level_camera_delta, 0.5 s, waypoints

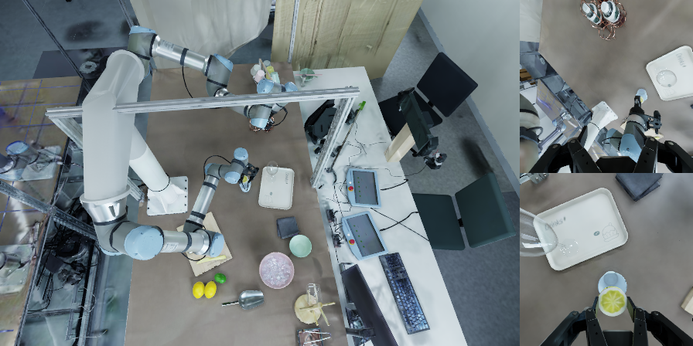R -97 1630 793, 0 100 -1, -49 0 -87, 57. L -28 1260 950, -59 80 -5, 67 46 -59, 88. Camera 1770, 0 89 46, 100 0 0

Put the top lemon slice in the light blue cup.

R508534494500500500488 L500500500500500500499
